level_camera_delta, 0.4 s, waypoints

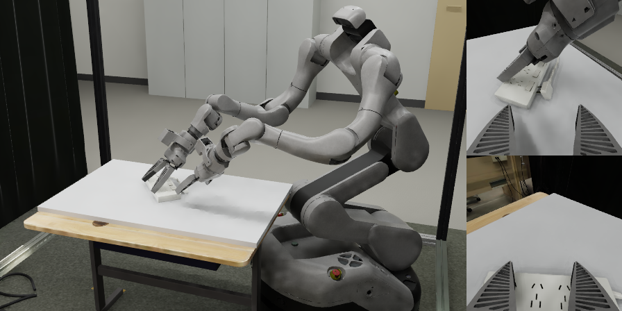R -310 792 1857, -65 69 -30, -42 1 91, 109. L -147 779 1806, -46 71 54, 76 0 65, 119. Camera 826, 0 34 94, 100 0 0

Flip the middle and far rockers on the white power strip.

R532509511502474499501 L500500500500500500499
